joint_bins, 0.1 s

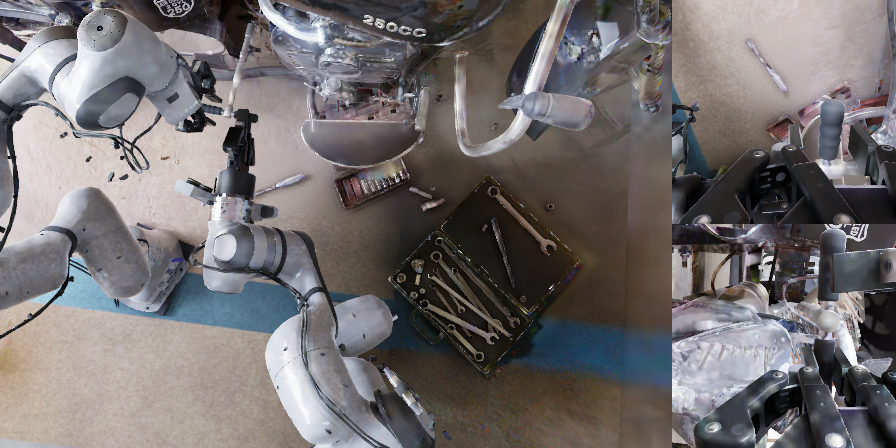R joints 48 -43 13 -164 -117 134 -141, 338 71 418, 96 29 2, -5 12 99, 19. L joints -35 -48 15 -139 2 102 57, 326 136 418, 10 -20 -97, 99 14 7, 44. Camera 76 -234 1447, 13 5 -99, 38 -93 0

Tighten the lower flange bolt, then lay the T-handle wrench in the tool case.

128 128 128 128 128 128 128 0 128 128 128 128 128 128 128 139
